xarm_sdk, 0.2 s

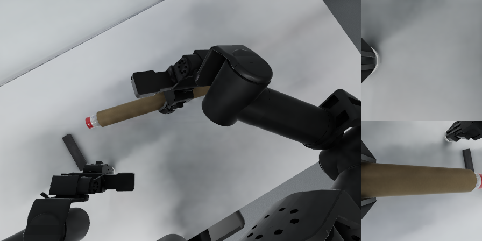R 318 -197 144, 10 49 -87, 98 -21 0, 46. L 220 80 17, 0 0 -100, -87 50 0, 11. Camera 182 -188 712, 10 -5 -99, -49 -87 0
right.set_servo_cartesian([317.8, -197.2, 143.8, -179.9, -29.8, 78.0])
right.set_gripper_position(367)
left.set_servo_cartesian([219.7, 79.5, 17.0, -179.7, -0.1, -120.1])
left.set_gripper_position(85)

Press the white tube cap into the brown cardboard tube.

right.set_servo_cartesian([317.8, -197.2, 143.8, -180.0, -29.8, 77.9])
right.set_gripper_position(6)
left.set_servo_cartesian([219.8, 79.5, 24.7, -179.9, -1.6, -120.1])
left.set_gripper_position(191)
